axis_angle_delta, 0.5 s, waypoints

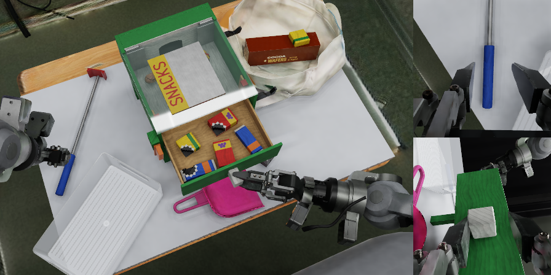R 327 -106 141, 54 84 0, 1 -1 100, 43. L 534 226 83, 27 -16 -95, -52 -85 0, 41. Camera 107 48 979, 36 -14 -92, -37 -93 0

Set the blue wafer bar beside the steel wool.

right position: -2.5 -4.9 1.0; rotation: -0.96 0.04 0.28 13.2; gripper: 4.4
left position: 0.0 0.0 0.0; rotation: -0.79 -0.54 0.27 0.1; gripper: 4.2
